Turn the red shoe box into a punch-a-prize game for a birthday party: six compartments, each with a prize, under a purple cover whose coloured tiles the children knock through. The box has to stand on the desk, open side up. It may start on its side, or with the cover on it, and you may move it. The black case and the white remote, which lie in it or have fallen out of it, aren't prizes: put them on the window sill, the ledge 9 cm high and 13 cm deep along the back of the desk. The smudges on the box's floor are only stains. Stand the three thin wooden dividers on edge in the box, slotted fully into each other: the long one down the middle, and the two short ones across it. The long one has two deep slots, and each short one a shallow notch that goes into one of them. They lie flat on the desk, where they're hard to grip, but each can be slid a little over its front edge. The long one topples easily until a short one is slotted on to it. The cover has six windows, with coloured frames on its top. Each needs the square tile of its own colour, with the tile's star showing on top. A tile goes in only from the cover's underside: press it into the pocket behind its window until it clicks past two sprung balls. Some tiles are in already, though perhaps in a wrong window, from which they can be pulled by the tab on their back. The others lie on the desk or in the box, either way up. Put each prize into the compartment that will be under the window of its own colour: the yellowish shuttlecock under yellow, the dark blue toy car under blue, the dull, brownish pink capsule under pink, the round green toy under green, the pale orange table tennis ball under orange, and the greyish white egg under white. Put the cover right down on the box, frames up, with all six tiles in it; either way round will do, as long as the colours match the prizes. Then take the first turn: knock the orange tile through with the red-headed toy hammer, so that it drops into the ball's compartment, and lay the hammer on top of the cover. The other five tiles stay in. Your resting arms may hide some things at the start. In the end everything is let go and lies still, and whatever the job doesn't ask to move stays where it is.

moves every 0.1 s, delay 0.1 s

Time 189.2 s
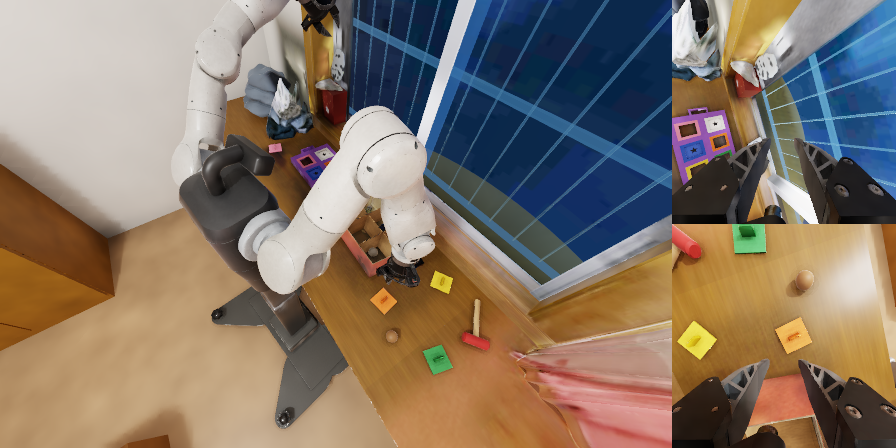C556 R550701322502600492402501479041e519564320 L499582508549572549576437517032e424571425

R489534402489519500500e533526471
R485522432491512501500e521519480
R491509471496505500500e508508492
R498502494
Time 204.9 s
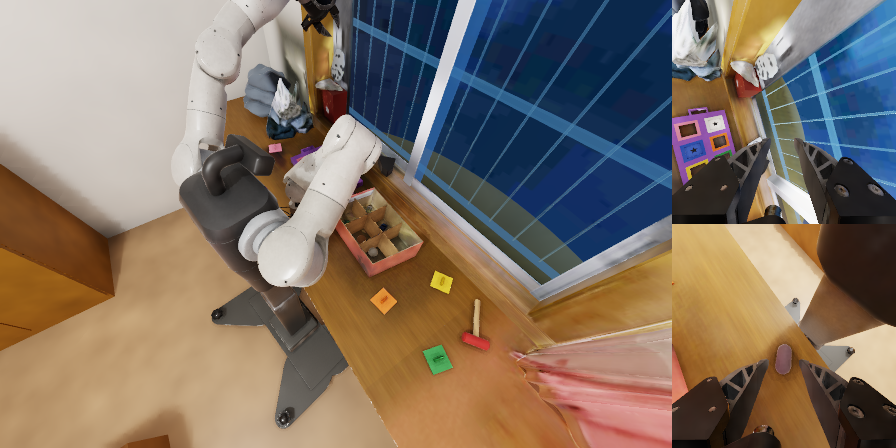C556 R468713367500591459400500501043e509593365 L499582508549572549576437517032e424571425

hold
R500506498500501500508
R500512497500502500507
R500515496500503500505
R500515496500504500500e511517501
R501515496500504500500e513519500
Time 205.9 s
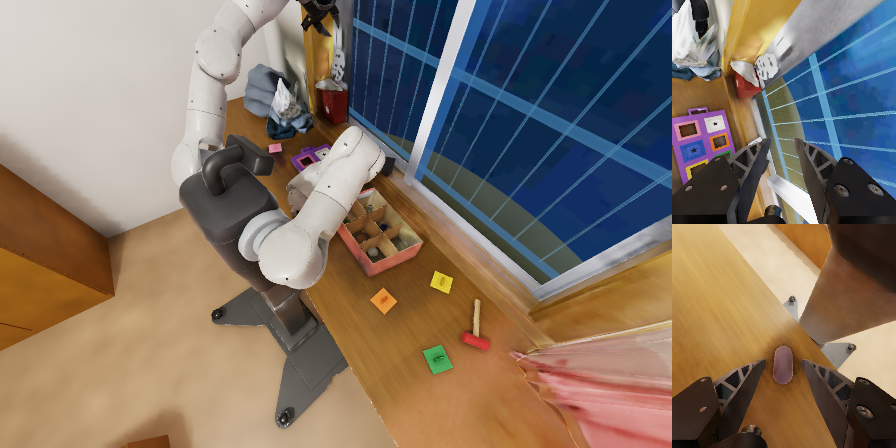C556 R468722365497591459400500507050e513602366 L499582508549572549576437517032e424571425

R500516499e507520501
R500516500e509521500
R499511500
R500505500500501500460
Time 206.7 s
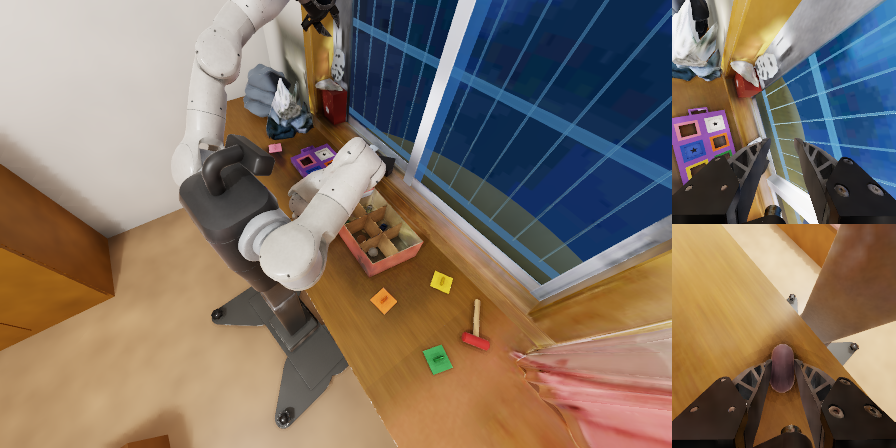C556 R468728365497591459400500507027e515608367 L499582508549572549576437517032e424571425

R501501500500500500473
R501495500
R501488500
R500488500
R500488500
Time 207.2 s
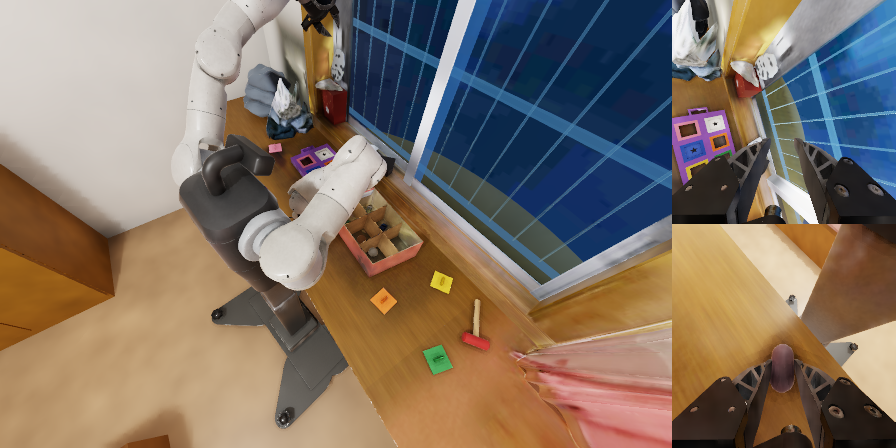C556 R468726365497591459400500508027e515607366 L499582508549572549576437517032e424571425

R500486499e506493494
R501484500e507491493
R499485500
R500485500
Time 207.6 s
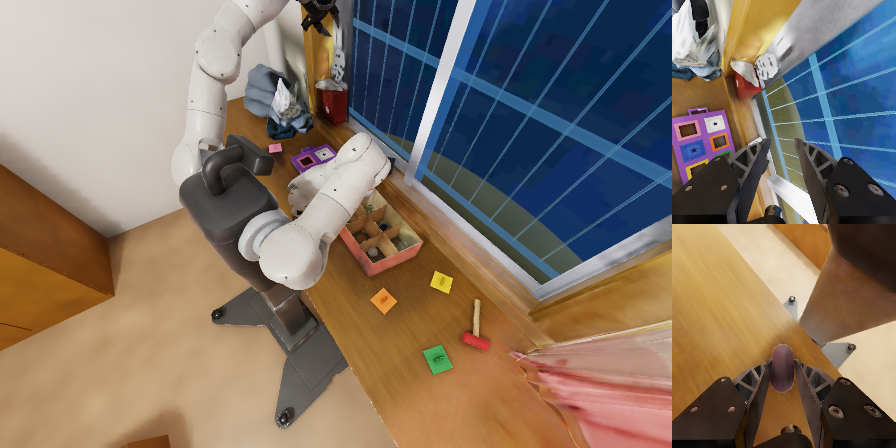C556 R468720365497591459400500508027e517603364 L499582508549572549576437517032e424571425

R500485499
R500484500
R500484500
R501490500
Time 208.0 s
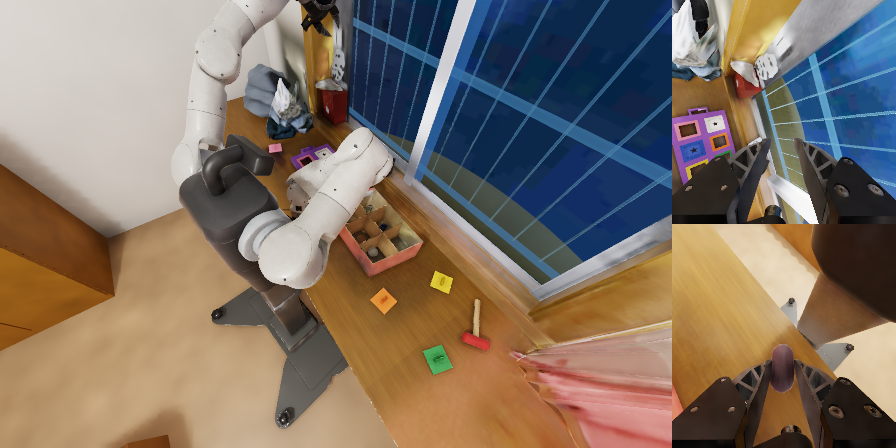C556 R468714365497591459400500508027e517599363 L499582508549572549576437517032e424571425

R501490499
R500487499
R500485500
R500485500
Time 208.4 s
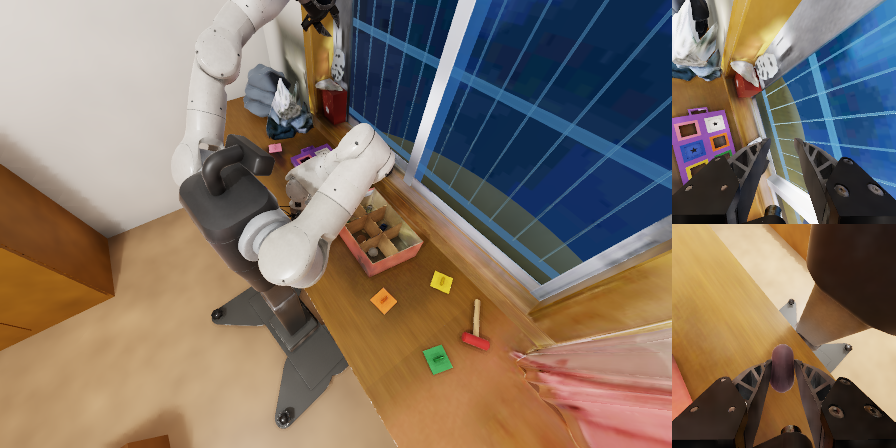C556 R468710365497591459400500508027e517595361 L499582508549572549576437517032e424571425

R501485500
R501485500
R500485499
R500484499
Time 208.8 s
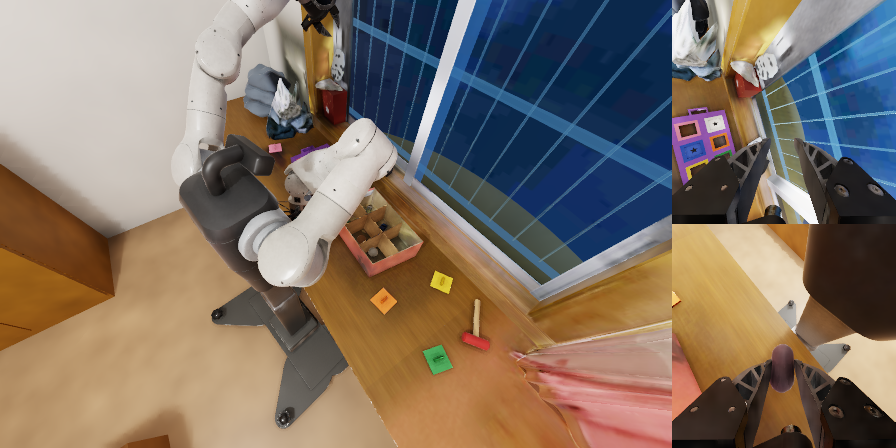C556 R468704365497591459400500508027e517590358 L499582508549572549576437517032e424571425

R500490500
R501490500
R500487499
R500485500
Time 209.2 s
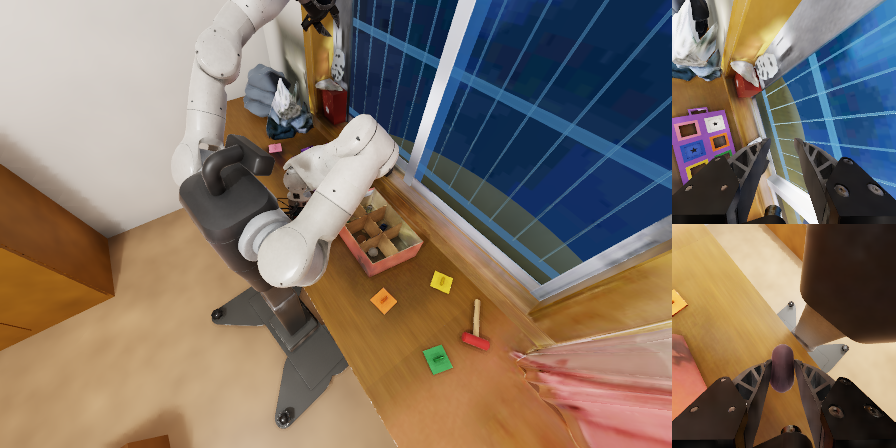C556 R468699365497591459400500508027e517587356 L499582508549572549576437517032e424571425

R501485500
R501485500
R500485500
R500485499
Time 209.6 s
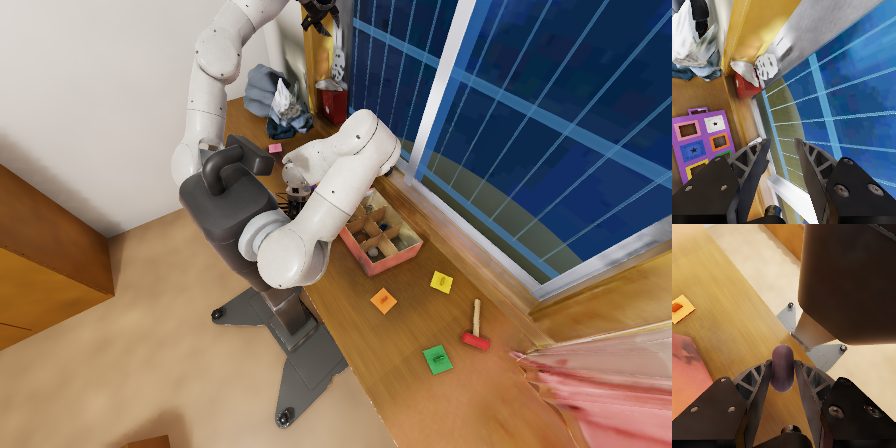C556 R468693365497591459400500508027e517583353 L499582508549572549576437517032e424571425

R501485499
R501490500
R500496500
hold
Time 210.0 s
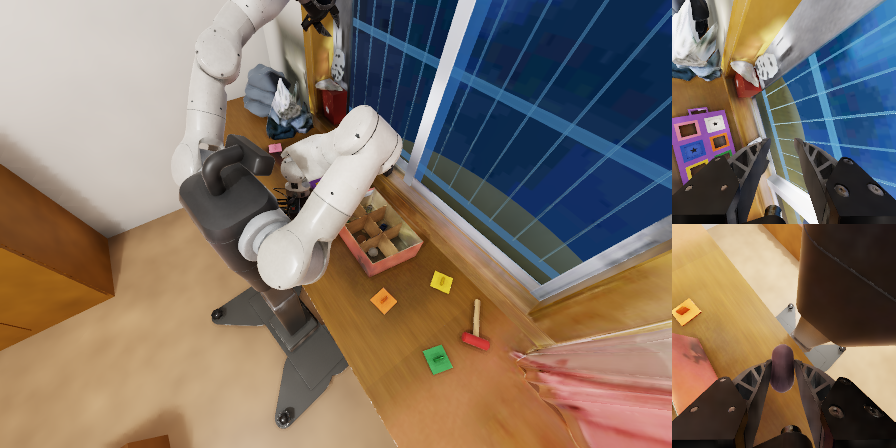C556 R468688365497591459400500508027e517579350 L499582508549572549576437517032e424571425

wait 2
R508501507502504499490e504499495
R530502527507512498490e514499485
R563502549513524497490e527500471
R598502557516534495490e535502459
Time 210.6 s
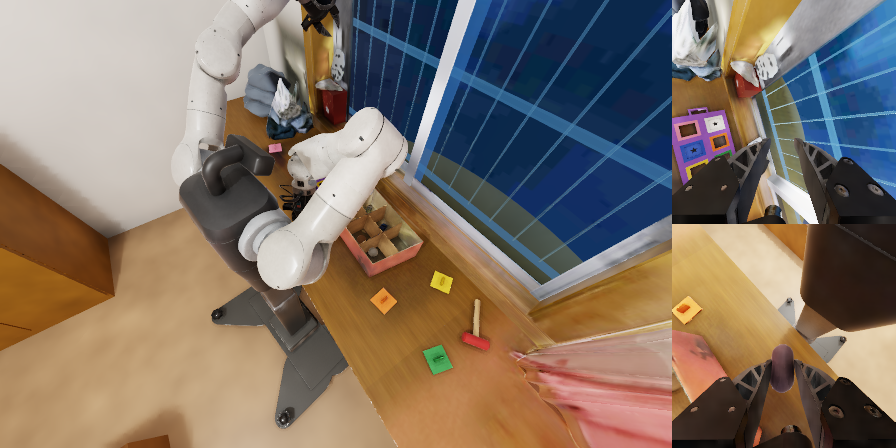C556 R480689375493595469403500524027e522580344 L499582508549572549576437517032e424571425

R628502547517539493490e538506450
R648504523515541491490e536510444
R650507492512540491490e531513443
R635511468508535491490e524515447
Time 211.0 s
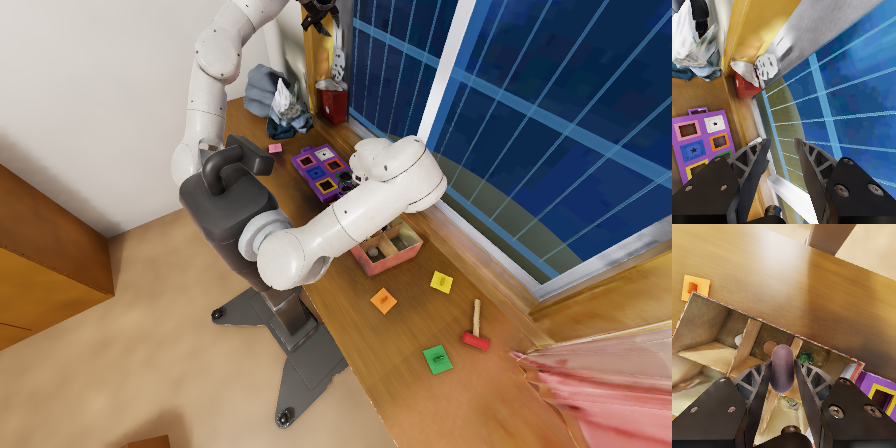C556 R535690386494600495430499571027e535582325 L499582508549572549576437517032e424571425

R604512458505527493490e516514457
R562509468503517496490e509509473
R526503485501507498490e503504489
R506500498
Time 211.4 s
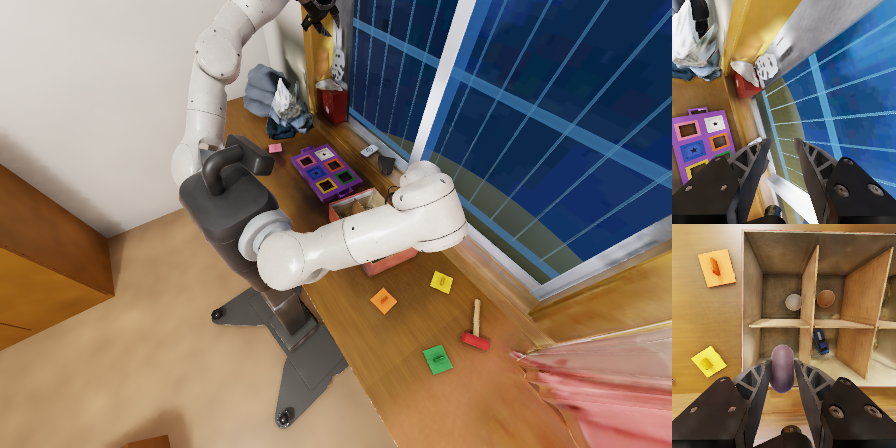C556 R563694374500600500451500587027e540586312 L499582508549572549576437517032e424571425

hold
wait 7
R501506499
R501512499
R500516497
